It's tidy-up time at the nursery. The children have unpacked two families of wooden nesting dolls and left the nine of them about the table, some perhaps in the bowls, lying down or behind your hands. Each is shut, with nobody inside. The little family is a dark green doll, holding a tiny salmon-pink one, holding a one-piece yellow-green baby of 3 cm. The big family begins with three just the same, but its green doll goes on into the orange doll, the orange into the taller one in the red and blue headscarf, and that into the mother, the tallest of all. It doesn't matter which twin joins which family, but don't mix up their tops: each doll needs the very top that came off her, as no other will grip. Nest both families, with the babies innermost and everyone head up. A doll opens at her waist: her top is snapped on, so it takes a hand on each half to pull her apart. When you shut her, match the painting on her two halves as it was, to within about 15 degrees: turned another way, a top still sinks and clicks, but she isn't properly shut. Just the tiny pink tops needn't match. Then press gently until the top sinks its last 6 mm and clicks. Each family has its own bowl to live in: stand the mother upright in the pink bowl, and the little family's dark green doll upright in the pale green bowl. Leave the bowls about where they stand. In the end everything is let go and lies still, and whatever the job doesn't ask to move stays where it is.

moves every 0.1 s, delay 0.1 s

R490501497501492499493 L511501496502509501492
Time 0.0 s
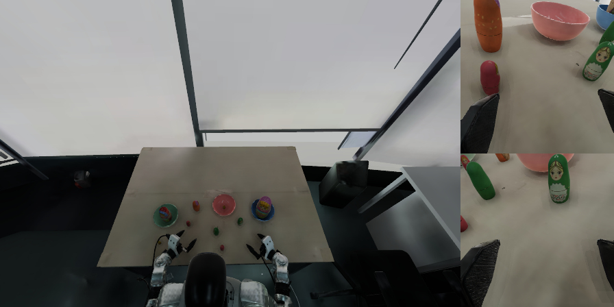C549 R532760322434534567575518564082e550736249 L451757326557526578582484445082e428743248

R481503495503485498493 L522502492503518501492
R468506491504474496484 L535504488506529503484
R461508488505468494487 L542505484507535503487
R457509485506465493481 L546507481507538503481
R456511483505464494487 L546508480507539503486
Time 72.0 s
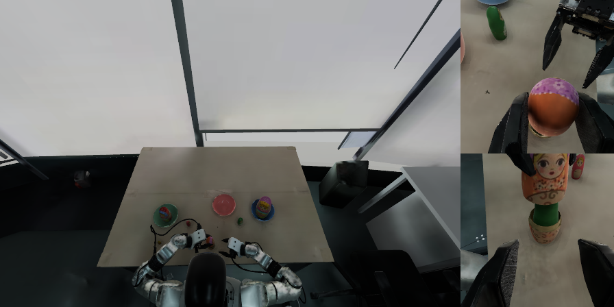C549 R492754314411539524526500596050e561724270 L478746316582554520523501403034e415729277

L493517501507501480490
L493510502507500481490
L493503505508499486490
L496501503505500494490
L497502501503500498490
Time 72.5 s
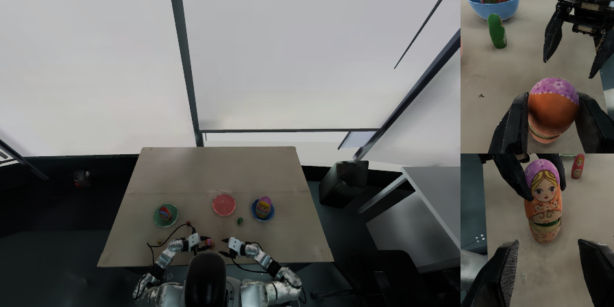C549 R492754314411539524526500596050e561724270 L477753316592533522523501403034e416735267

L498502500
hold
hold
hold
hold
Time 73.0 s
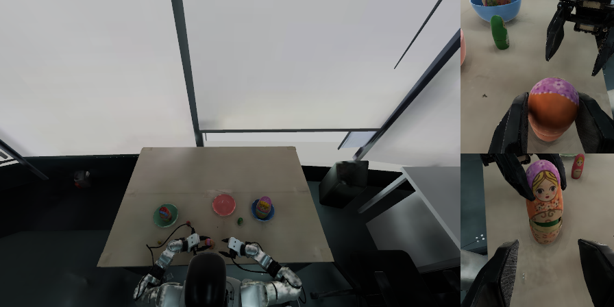C549 R492754314411539524526500596050e561724270 L477753316592532523523502403034e417735266

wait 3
L501501501
L502501501499500501490
L503502501499500503490
L504503500498500506490
L504503500498500508490
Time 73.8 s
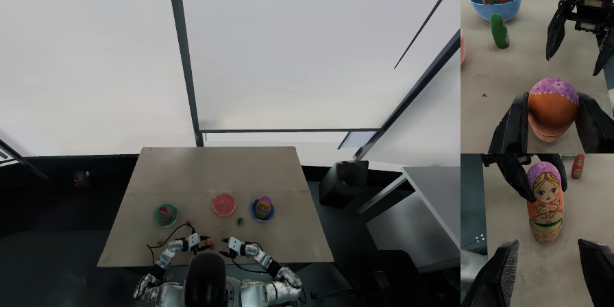C549 R492754314411539524526500596050e561724270 L477754317591534523523502403034e417735267

L504504500497500509490
L503504499497500509490
L503505499496500511490
L503505499496501513490
L503506499495501512490
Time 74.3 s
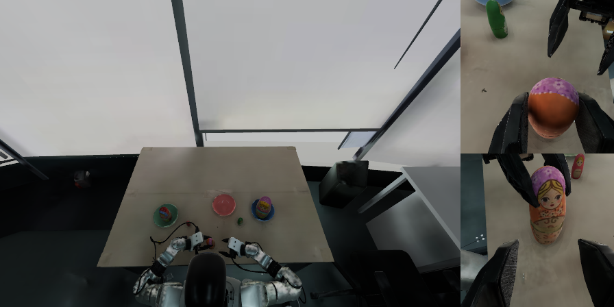C549 R492754314411539524526500596050e561724270 L478754317586546522523503403034e416733271

L501507498495500511490
L500509498495499507490
L499512498496499505490
L498511499496499504490
L499507499498500502490
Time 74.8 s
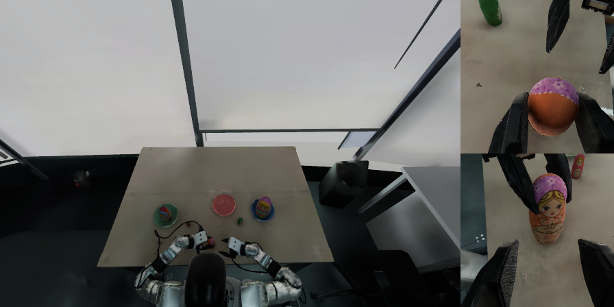C549 R492754314411539524526500596050e561724270 L479755317581556519522501402034e416732276

L498504500
L498504500
L498504500
L498504500
L498504500
L498504500
L498504500
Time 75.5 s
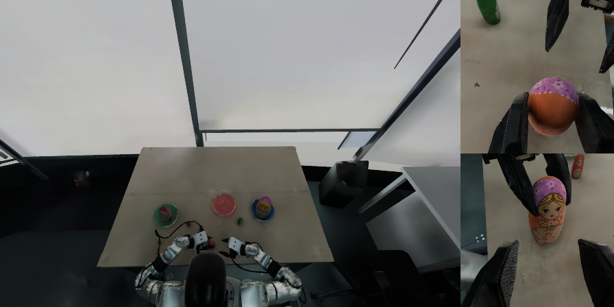C549 R492754314411539524526500596050e561724270 L479756317581556518521501402034e416732276

L499503500
L499502500
L499503500
L499503500
L498503500
L499502500
L499502500
L499502500
L499502500
L499502500
L498500500
L498498499500499499490
L498495499501499499490
L498492499502499498490
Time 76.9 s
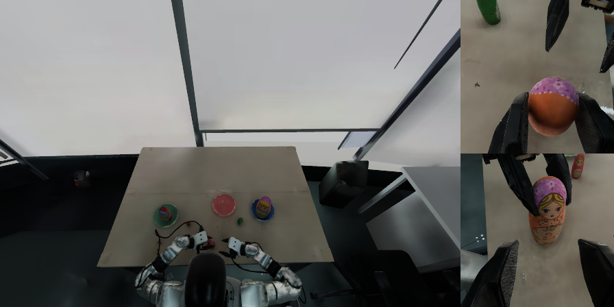C549 R492754314411539524526500596050e561724270 L479756317581556518521502402034e416732276

L499487500
L500483500
L502484501
L503486501502501498490
L503490501502501498490
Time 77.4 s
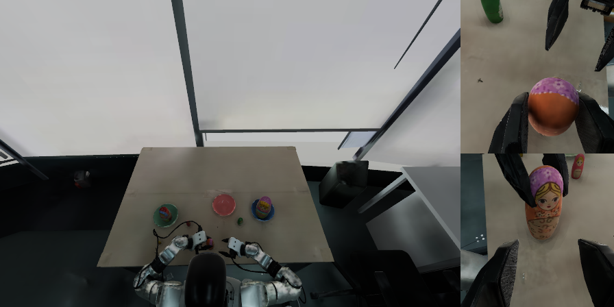C549 R492754314411539524526500596050e561724270 L478754316580557519523500403034e415731276

L503491501503501498490
L503492502503501498490
L503492502503501498490
L503493501502501498490
L502495500
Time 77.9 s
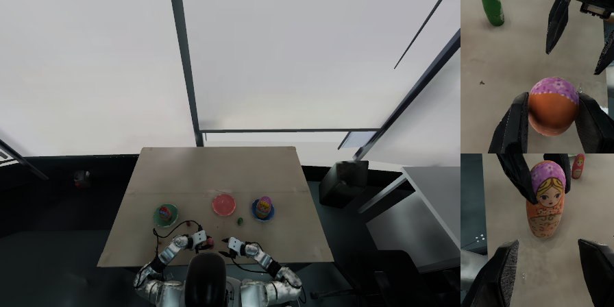C549 R492754314411539524526500596050e561724270 L478753317580557520523501403034e415731276

L501497500
hold
hold
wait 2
R514503500500500502509 L500506500
R528507501501500504509 L500512500
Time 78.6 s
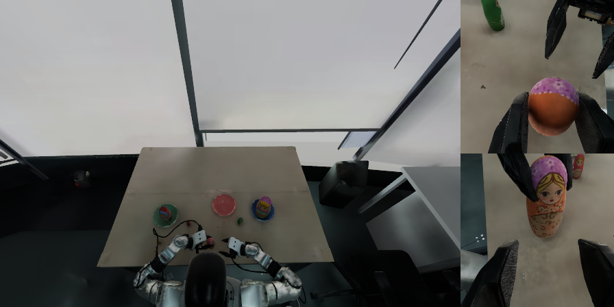C549 R492755314411539524526500597052e561724270 L479751317581555520522502403034e415731276

R545511503502501507512 L500515500
R554512504504500509508 L500515500
R547510504504500507507 L500510499
R535505504504501506500 L500506499
R518502502502501504500 L500504498
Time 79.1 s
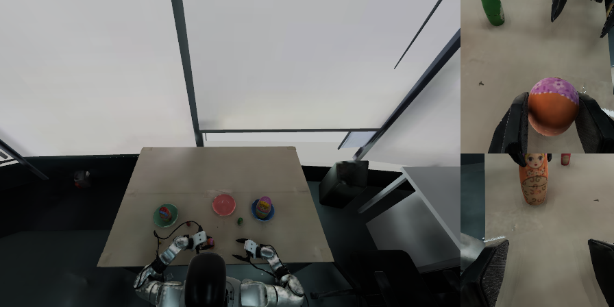C549 R509760313408531524526501597067e562724264 L479755317581555520523502403034e416732275

R508501502 L500503499
R502499501 L500503499499500500525
L500503499499500500525
L500503499500500500517
L500502499
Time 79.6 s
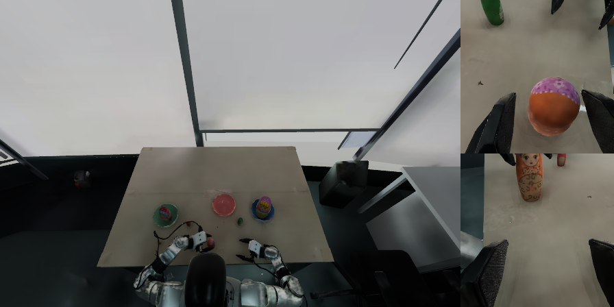C549 R514760314407528525527500596068e561725264 L479756317581555520523502403056e416732275

L498499499
L495496498
L490492497
L486488497
L475483499501498499500
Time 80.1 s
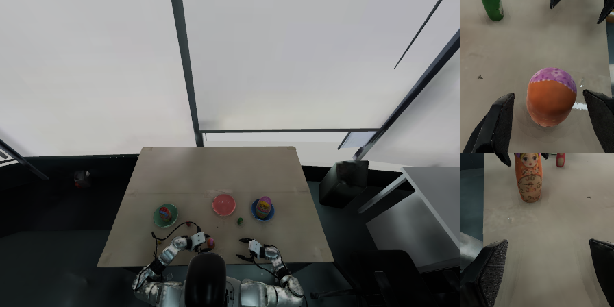C549 R514760314407528526527501596068e561725264 L476755316580556520523502403057e414730273

L464479501501495499500
L449479510502487499500
L440479518503481498500
L432480525504477498505
L430480527505476498505
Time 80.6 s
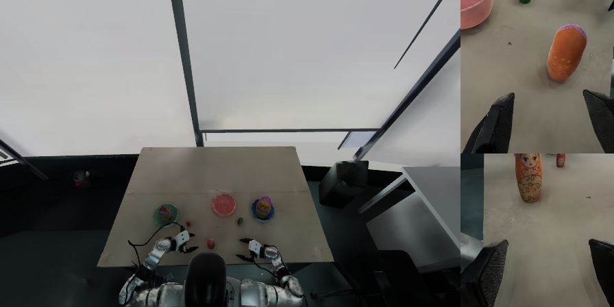C549 R514760314407528526527501596068e561725264 L456750318576556532539500408058e409723263

L429481527505476499505
L428481527504476500500
L428482531504475500500
L430484534503475499500
L437487539503475499500
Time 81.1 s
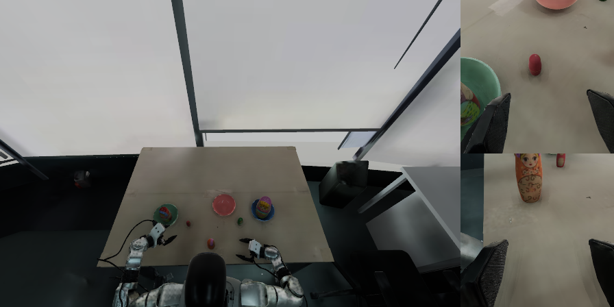C549 R514760314407528526527501596068e561725264 L428744329560553560569504428063e407720260

L443490540501476500500
L458497532499481501500
L469501522497486501500
L482503510498492501500
L490501503499496501500
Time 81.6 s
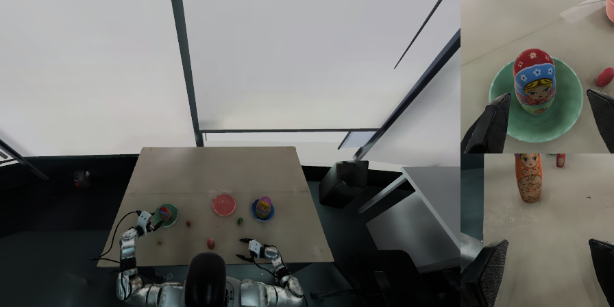C549 R514760314407528526527501596068e561725264 L411740344543550575586504449063e407719270

L495500500
L496499500
L497498500
L497497500
L498497500
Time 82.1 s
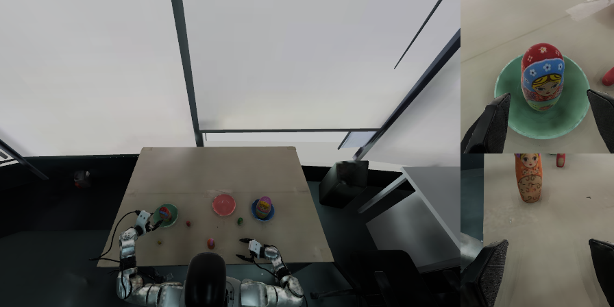C549 R514760314407528526527501596068e561725264 L410741344541551575587504450063e407719271

L498497501
L499498501
hold
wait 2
L503505510499500499500
L507511521497500498500
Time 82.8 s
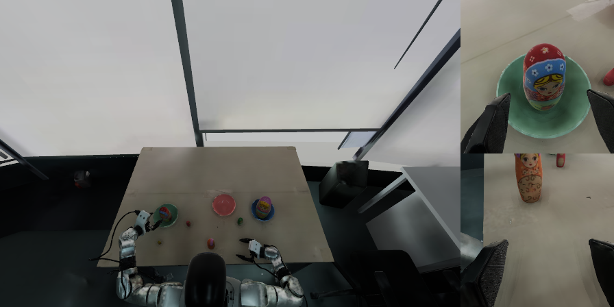C549 R514760314407528526527501596068e561725264 L409740345540551576587504451063e408719272

L512520526496500499500
L514528524495500500500
L512525517497500501500
L509518513
L505511506
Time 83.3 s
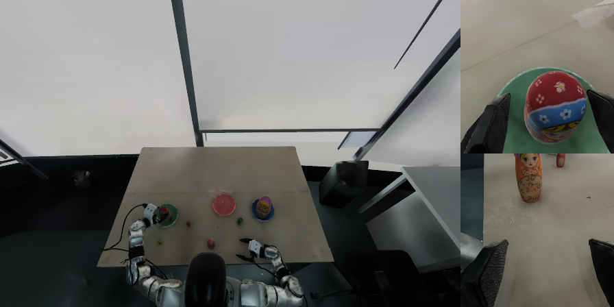C549 R514760314407528526527501596068e561725264 L414746355541552575587502451063e412721281

L504506503
L503504500
L504503501
L504503501
L503502500
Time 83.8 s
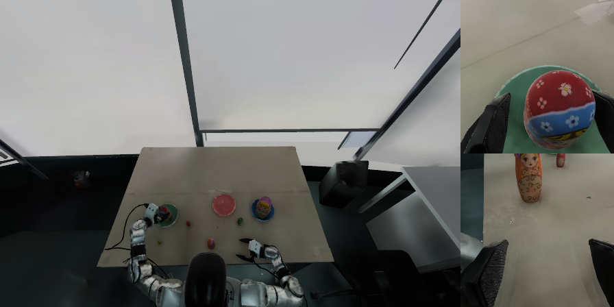C549 R514760314407528526527501596068e561725264 L414748356540552575587502451063e413722282

L502500500
L502500500
hold
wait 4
L500500500499500500470
L500500500499500500470
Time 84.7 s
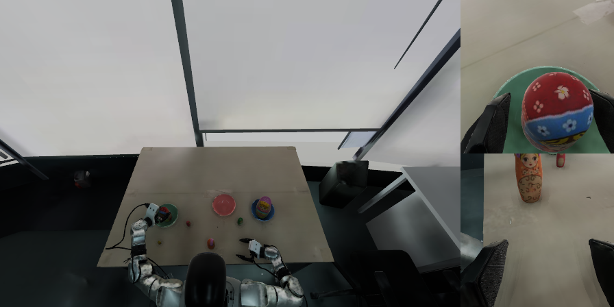C549 R514760314407528526527501596068e561725264 L415748356541553575587502451058e413722283

L500500500500500500482
L499499500500500500489
L499499500500500500489
L499500500500500500489
L499495500
L499491500
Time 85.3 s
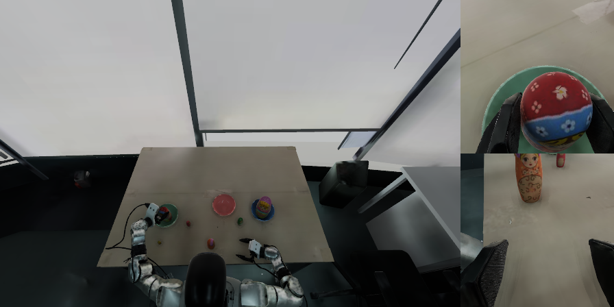C549 R514760314407528526527501596068e561725264 L415748356541553574587502451045e413721283

L500486500
L500482501
L507476502501502499490
L513472502501505499490
L527459502501511499490
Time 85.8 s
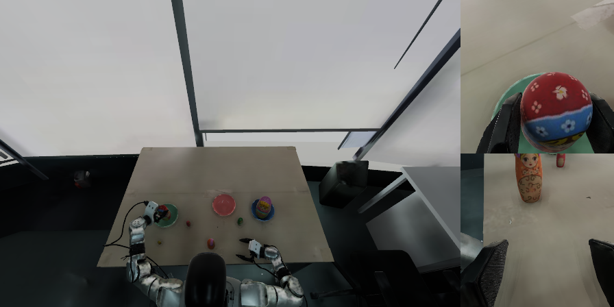C549 R514760314407528526527501596068e561725264 L415743356541554574587502450045e412719283

L538449502500515499490
L551451496499519499490
L557461490497520500490
L563478480497519500490
L567488475498518500490
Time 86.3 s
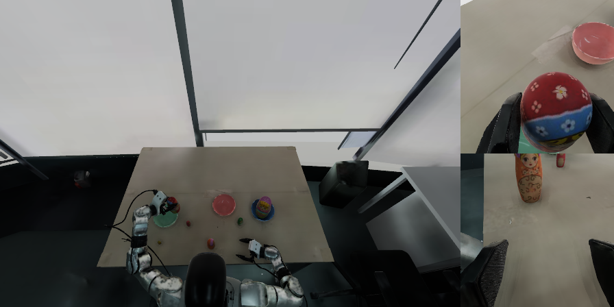C549 R514760314407528526527501596068e561725264 L434721356559552562571503430045e413711289

L572497470499519499490
L571497469500518499490
L569499467500518499490
L568500467500518500490
L568500467500518500490
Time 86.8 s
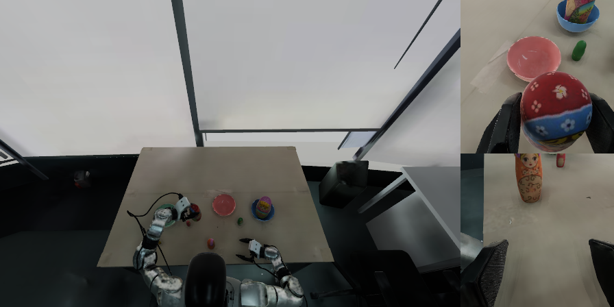C549 R514760314407528526527501596068e561725264 L464720344574552543549502413045e417714294

L567504467500517500490
L561516465499518501490
L557525463499518501490
L545539463500519501490
L537550462500519500490
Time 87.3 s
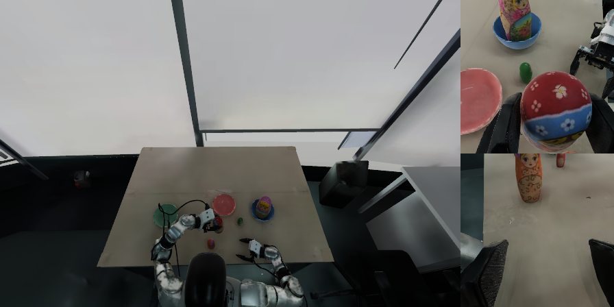C549 R514760314407528526527501596068e561725264 L491726329583552520522501403045e429721300

L528551467502517500490
L526546469503517499490
L517530481503511499490
L509517491502505499490
L504505497
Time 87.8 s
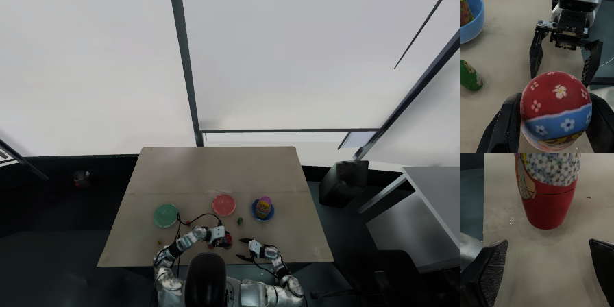C549 R514760314407528526527501596068e561725264 L501745317585553502502501400045e430731294

L503502498
L503500499
L503499499
L503499499
L502499499
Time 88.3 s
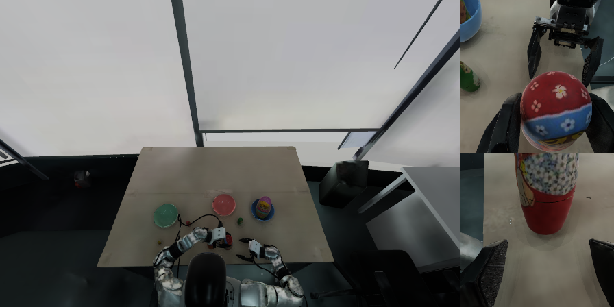C549 R514760314407528526527501596068e561725264 L501746317585553502501502400045e430732294

hold
hold
L501503500
L501506500
L501506500
L501507500
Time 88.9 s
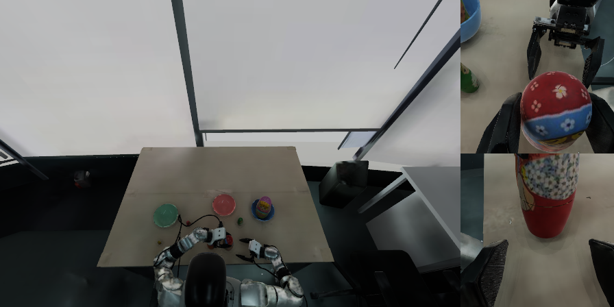C549 R514760314407528526527501596068e561725264 L502748317585552502501502400045e430732293

L500507500
L500506500
L500503499
hold
L500500499500501500524
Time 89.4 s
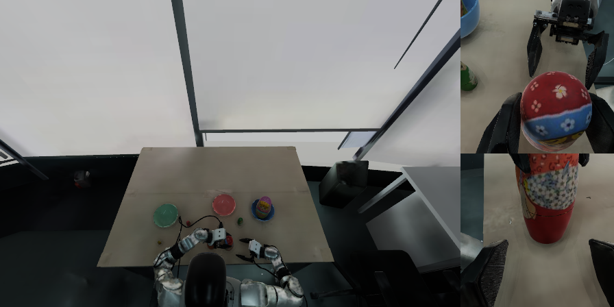C549 R514760314407528526527501596068e561725264 L502750317585552502501502400045e430733292

L500500500500501500524
L500500500500500500516
hold
hold
hold
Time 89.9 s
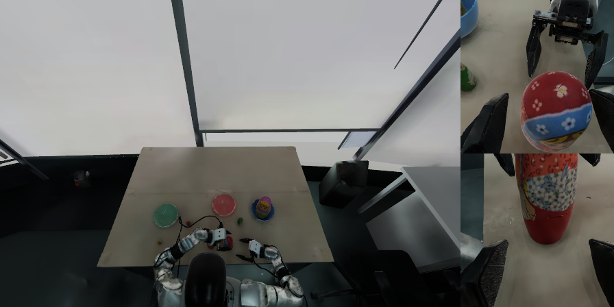C549 R514760314407528526527501596068e561725264 L502750317585552502501502400067e430733292

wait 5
R489503504 L500499500
R477506508 L501499500
R468510509 L502499500
R466513507 L502500500
R473511505
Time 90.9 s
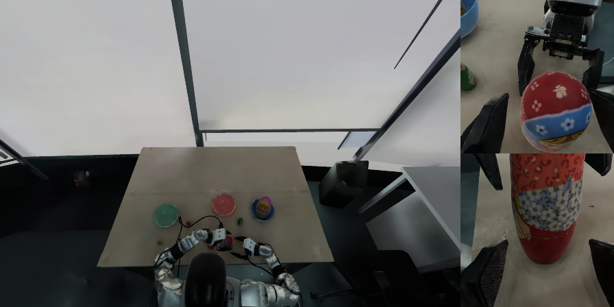C549 R506762317407526526527500596068e559728266 L502750317585552502501502400067e430733292

R480509503
R490506501
R495503499
R498502499
hold
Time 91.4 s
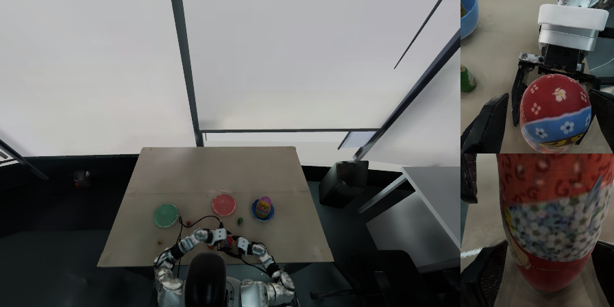C549 R499764318407527526527501596068e556731269 L502750317585552502501502400067e430733293

hold
R499501499500499499473 L500501500500501501466
R499500500501499499473 L500500500500501501466
R499500500501499500485 L500500500499500500479
R499500499500499500491 L500500500499500500489
R500500500500500500492 L500500500500500500489
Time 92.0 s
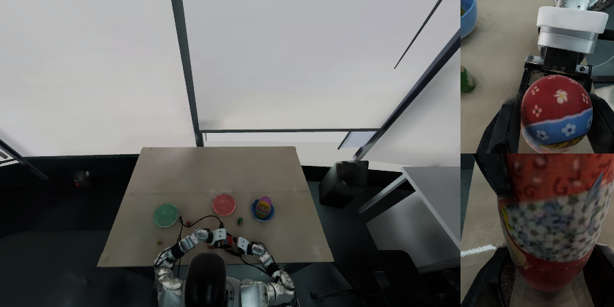C549 R499764318407528526527500596050e556731269 L502750317585553501500502400045e431733293

R500500500500500500492 L500501500500500500490
R500503500499500499490 L500497500501500499490
R500507499498500498490 L500494500501500498490
R500510499497500497490 L501489500502500497490
R501512499497500497490 L501483500503500496490
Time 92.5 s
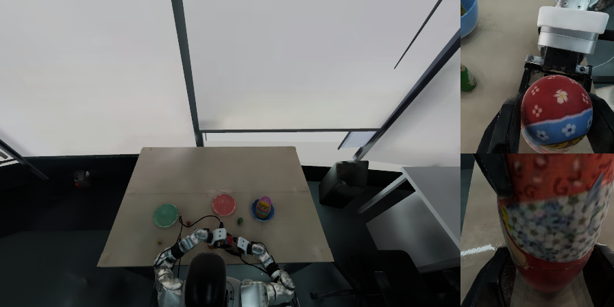C549 R499764318407528525526500596050e556731269 L502750317585553502501502400044e430733293

R502512498497500497490 L502479499503501496490
R503511497496501497490 L503476498502502496490
R503511497496501497490 L502481498500501500490
R503511496496501497490 L500485499498500502490
R503508496497500498490 L500487499
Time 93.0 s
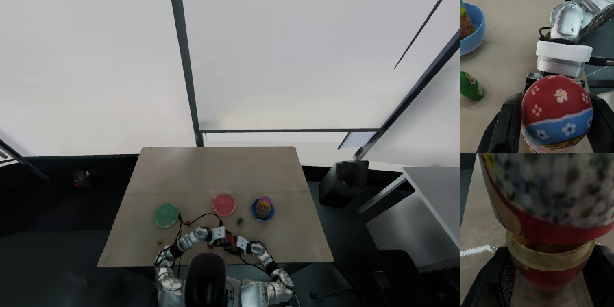C549 R498764319407527525525499597049e555732270 L502742317586551502501504400044e431731295

R503504496 L499489500498500502490
R503501497498501499490 L499491500
R503498497499501500490 L499493500
R504498498 L500496499
R504499499 L500497500
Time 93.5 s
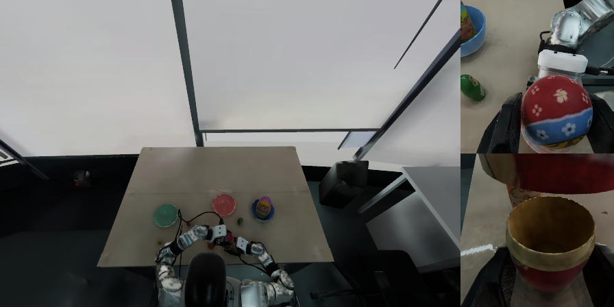C549 R498764318407528525526500597049e556731269 L502739317585553501501502400044e432729298

R503500500 L500498500
R503500501 L500498501
R503500501 L500498501
R503500501
R502500501
hold
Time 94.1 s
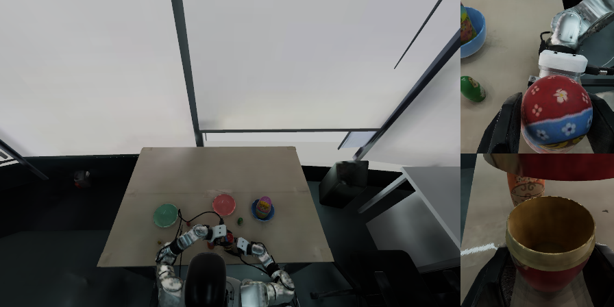C549 R499764318407528525526500597049e556731269 L502738317585552501500502400044e432729298

hold
hold
R500500501501500500520
R500500500500500500520
R499498500501500501513
R498497500
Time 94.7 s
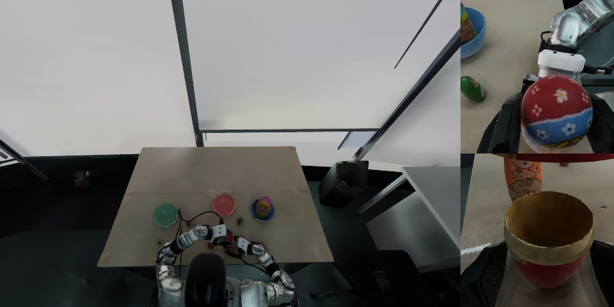C549 R500765318408529525527501596067e556731269 L502738317585552501500502400044e432728298

R498497500
R498497500
R498498500
R505497499 L497486506
R512496497 L493472512
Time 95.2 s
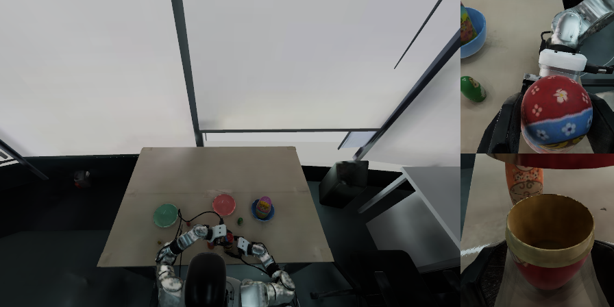C549 R500764318408528526527500596068e556731269 L502737317585552501500502400044e432727299

R522493495 L488455521
R528491494 L485445526497499500490
R520474490499500497500 L484442528497498500490
R509458488498500494500 L484445527496498500490
R486447486497500489495 L487459521496498500490
